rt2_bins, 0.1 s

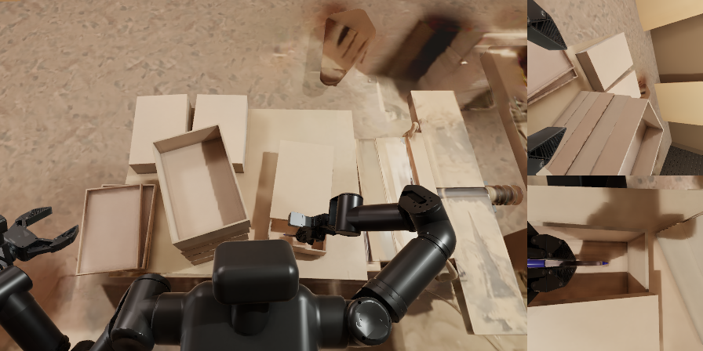R 308 -157 61, 4 33 -94, 99 -13 -1, 8. L 264 550 427, 71 -41 -57, -49 -87 2, 103. Camera 1 -33 1341, 40 2 -91, 2 -100 -1

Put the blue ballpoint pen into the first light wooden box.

0 128 128 126 128 128 128 255 128 128 128 128 128 128 0
